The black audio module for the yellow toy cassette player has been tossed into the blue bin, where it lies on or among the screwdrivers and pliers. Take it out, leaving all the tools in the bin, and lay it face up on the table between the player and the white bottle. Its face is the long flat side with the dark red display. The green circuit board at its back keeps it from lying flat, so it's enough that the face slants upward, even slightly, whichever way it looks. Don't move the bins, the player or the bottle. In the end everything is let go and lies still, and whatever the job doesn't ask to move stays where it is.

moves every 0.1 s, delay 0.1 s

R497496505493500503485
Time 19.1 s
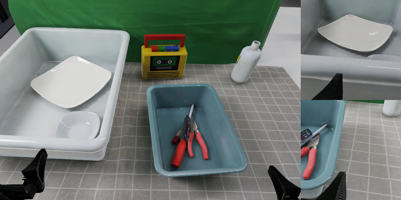C548 R581596289492535593599495510096 L437591292500525597600496501100

R494492510486500505485
R489489519482500506474
R485489526480501506481
R481494530481500506471
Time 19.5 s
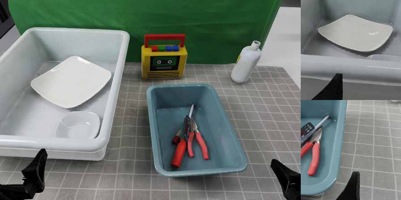C548 R579595293490552585599503511068 L437591292500525597600496501100

R484495523489502503478
R482498525490503501490
R483498524491503501500
R478500527489504501489
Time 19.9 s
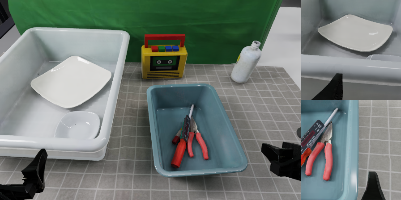C548 R572594301488564576599509509047 L437591292500525597600496501100

R474503528487504501489
R471505528487505501494
R468507525486505501500
R466509522486506501500
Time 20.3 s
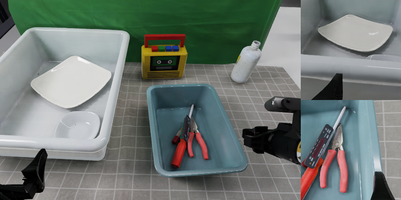C548 R563595310489574566599513502036 L437591292500525597600496501100

R467510519486506501500
R466512514485507502500
R464512510485507502500
R465513507486506502500
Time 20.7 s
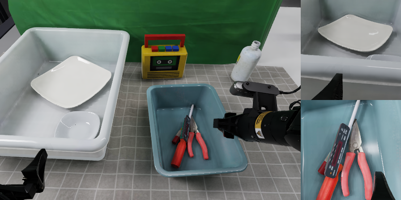C548 R551599316492584554599514494036 L437591292500525597600496501100

R478509503490504501500
R482509500492504501500
R483509499492503500500
R483509499492503500500
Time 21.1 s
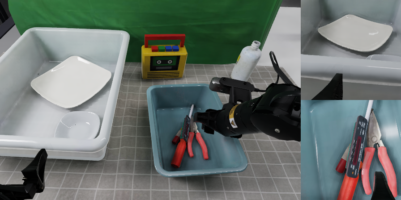C548 R542602317492589544598515488036 L437591292500525597600496501100

R485508499493502500500
R488507499494502500500
R490506499495502499500
R491505499496501499500
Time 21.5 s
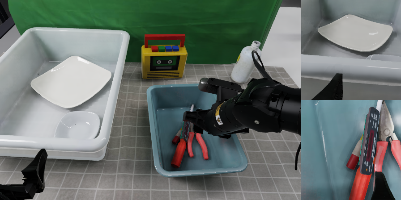C548 R538604317492591540598515485036 L437591292500525597600496501100

R492505499496501499500
R492505499496501500500
R492505499496501500500
R495503499
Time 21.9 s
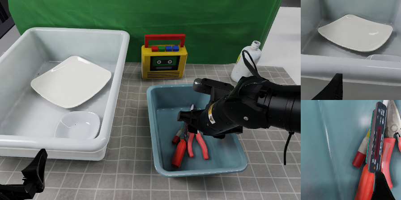C548 R536605317492593537598515484036 L437591292500525597600496501100

R498502499
hold
hold
hold
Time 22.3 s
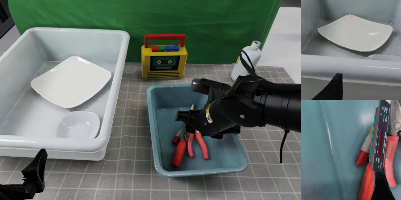C548 R535606317492593536597515483036 L437591292500525597600496501100

hold
hold
hold
hold
hold
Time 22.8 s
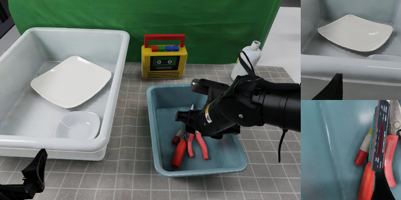C548 R535606317493593535598514483036 L437591292500525597600496501100

hold
R495513505497504501500
R491523509494506503500
R491524510494506503500
R492522510495506504500
R494518511496506504500
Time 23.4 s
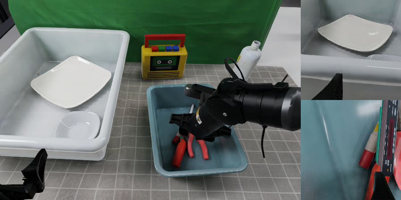C548 R532614318493596528596513477036 L437591292500525597600496501100

R496516510497505504500
R497513509498504504500
R498508507499503503500
R499506506
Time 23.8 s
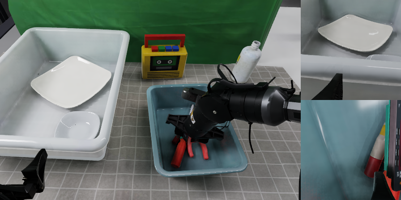C548 R531619320492597524595515472036 L437591292500525597600496501100

R500506505500502502500
R500507505499502502500
R501508505
R501508505499501502500
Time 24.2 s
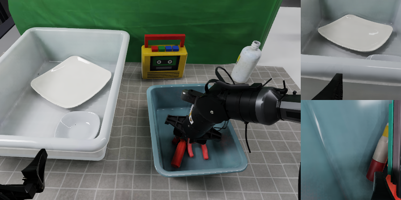C548 R531622320491597522594515470036 L437591292500525597600496501100

R501506506
R501504505
R501501504
R501500504
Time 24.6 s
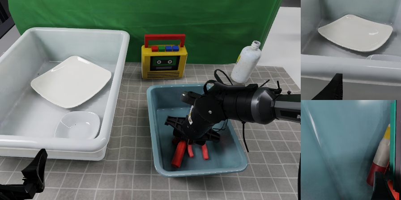C548 R531623320491597521594516470036 L437591292500525597600496501100

R501500504
R501500504
R501500503
hold
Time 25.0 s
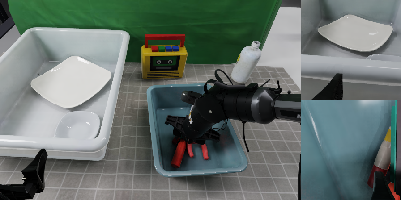C548 R531623321490597522594517470036 L437591292500525597600496501100

hold
hold
hold
hold
R501500499499500500465
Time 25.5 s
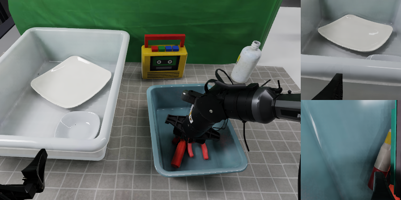C548 R531623322490597523594517470036 L437591292500525597600496501100

R501500499499500500465
R500500499499500500479
R500500499499501500480
R500500499500501500480
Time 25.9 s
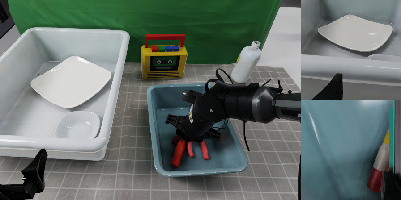C548 R531622322490597522594517469022 L437591292500525597600496501100

R504490504
R508479509
R513464520501500500490
R516451529
R518444535504498500490
R520442536504498500490
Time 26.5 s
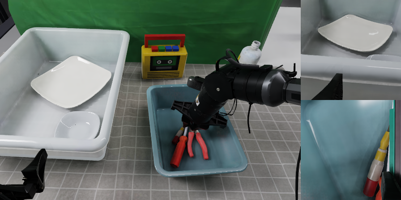C548 R536611330490597522593517469022 L437591292500525597600496501100

R514460523502498500490
R507478510
R501492501
R499496499
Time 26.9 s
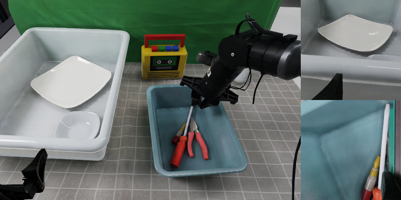C548 R539602336490597523594517470022 L437591292500525597600496501100

R499496500
R499496501
R499497501
R500498500
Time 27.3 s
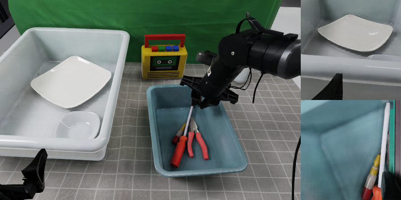C548 R539602336490597523594517470022 L437591292500525597600496501100

hold
hold
R505497514502500500490
R510495528
R514495539503500499490
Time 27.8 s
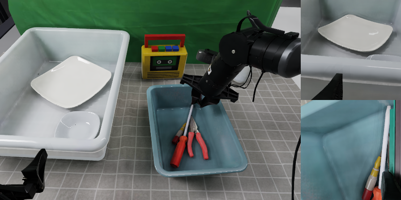C548 R540600340489596526594518471022 L437591292500525597600496501100

R512500529
R514502527
R517503530501500499490
R520502537502500499490
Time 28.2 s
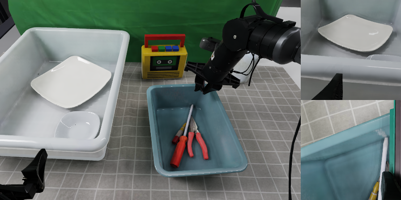C548 R545599353490595529594518472022 L437591292500525597600496501100

R515503528
R515507527501499499490
R516511530501499498490
R519513536
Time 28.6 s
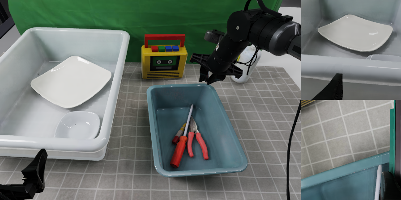C548 R549599361491595531595518473022 L437591292500525597600496501100

R515512526
R514517525500500499490
R513521527
R514526532501500499490
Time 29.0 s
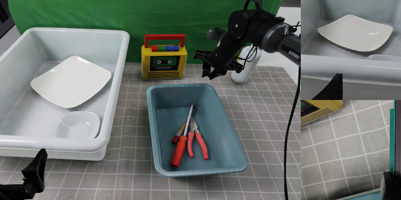C548 R554604371492594532595517474022 L437591292500525597600496501100

R511521523
R510524521
R509527524501501500490
R511532527
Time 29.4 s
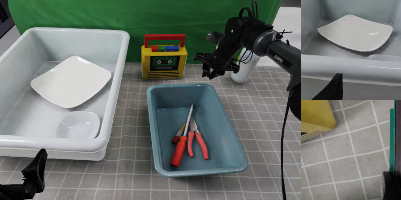C548 R557611379493594532595516474022 L437591292500525597600496501100

R509526521502501500490
R508524518
R507521517
R507520518
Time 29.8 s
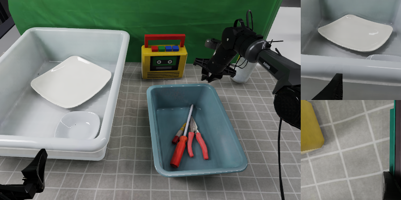C548 R560620384493594532595516473022 L437591292500525597600496501100

R507519515
R506515512502501500490
R504512509
R503510509
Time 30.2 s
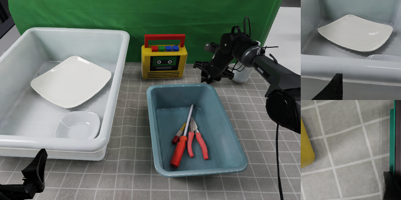C548 R562626387493594533595516473022 L437591292500525597600496501100

R503509509
R504509508502500500490
R504509507
R504510508
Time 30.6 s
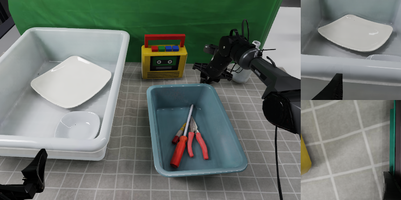C548 R562628389494594533595516474022 L437591292500525597600496501100

R503507507
R503505505
R503504503
R503504503
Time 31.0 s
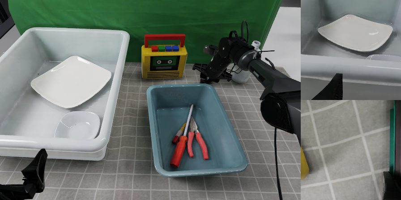C548 R562629390493594534595516474022 L437591292500525597600496501100

R502504503
R502504502
R502504501
R502504501
R501504500
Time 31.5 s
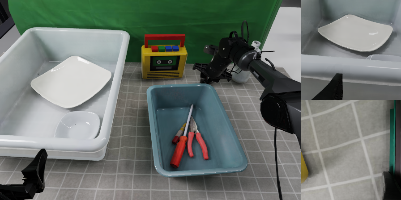C548 R563629391493593535595517474022 L437591292500525597600496501100

R500503499
R500503498
R500503498
R500503498
R500502498
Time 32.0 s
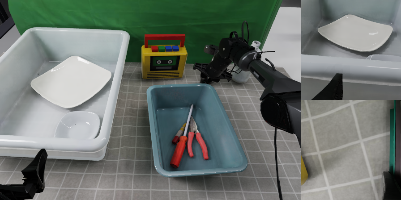C548 R563629391493593536595517474022 L437591292500525597600496501100

R500502498
R500502498
R500502498
R500502498
R500502498
R500502498
R500502498
R500502498
R500502499
hold
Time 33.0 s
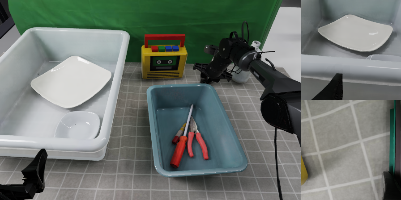C548 R563629391493593536595517474022 L437591292500525597600496501100

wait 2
R500500500501500500515
R500500500501500500515
R500501500500500500511
R501502499
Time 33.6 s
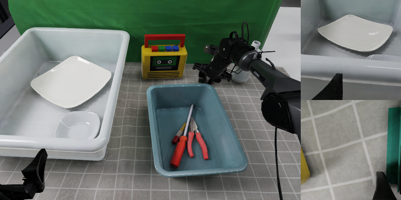C548 R562629391493593536595518474035 L437591292500525597600496501100

R501502500
R501501501
R503493499
R504485497
R504471496501500499500
R504458495
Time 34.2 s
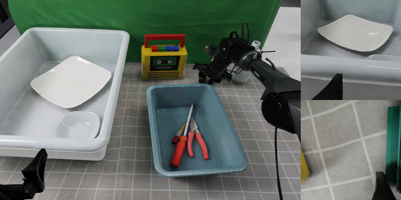C548 R563629389493594533595516473035 L437591292500525597600496501100

R503441498505498500500
R502427502508498500500
R501438505509498500500
R500455506508499500500
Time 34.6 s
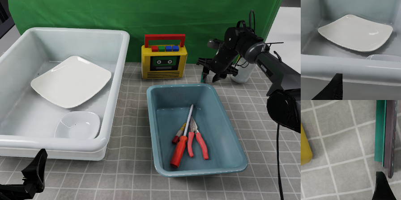C548 R564617387494595532595515474035 L437591292500525597600496501100

R500471506507499500500
R500477506506499500500
R500477506506499500500
R500477506506499500500
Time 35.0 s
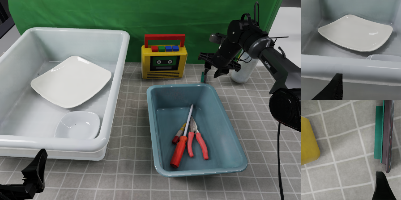C548 R564615387494594533595515474035 L437591292500525597600496501100

R500479506506499500500
R500484505504500500500
R500491504
R500498502
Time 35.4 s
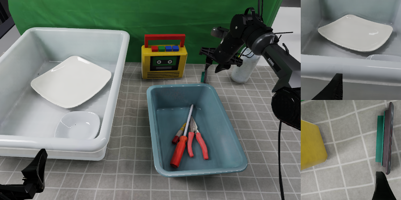C548 R564608389493592538596517476035 L437591292500525597600496501100

R500504499
R500506498
R500506498
R500506498
R500505499
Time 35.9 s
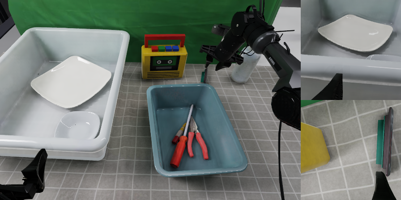C548 R564609389493592538596517476035 L437591292500525597600496501100

R500504499
R500502500
hold
hold
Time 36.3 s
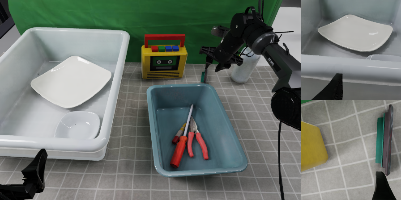C548 R564610388493593537596516476035 L437591292500525597600496501100

hold
R499497501
R500498501
R500498501
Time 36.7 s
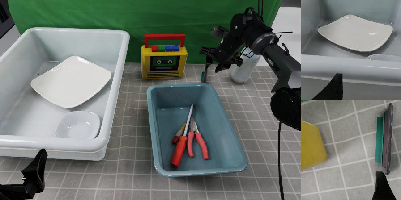C548 R564610388493593537596516476035 L437591292500525597600496501100

hold
hold
hold
hold
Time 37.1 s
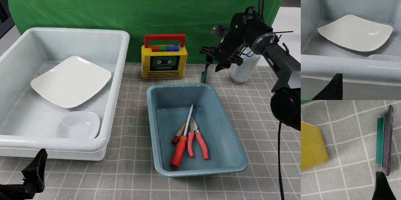C548 R564609389493593537596517476035 L437591292500525597600496501100

hold
hold
hold
hold
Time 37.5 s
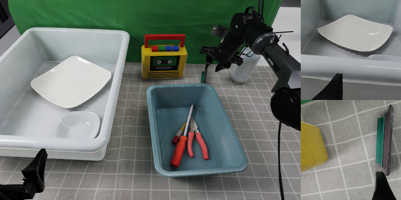C548 R564609389493593537596517476035 L437591292500525597600496501100

hold
hold
hold
hold
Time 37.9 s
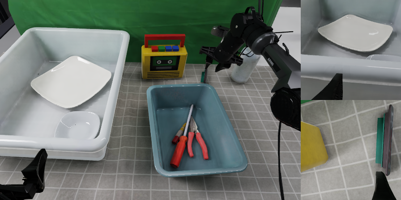C548 R564609389493593537596517476035 L437591292500525597600496501100

hold
hold
hold
hold
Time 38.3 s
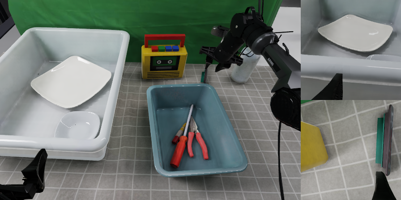C548 R564609389493593537596517476035 L437591292500525597600496501100

done
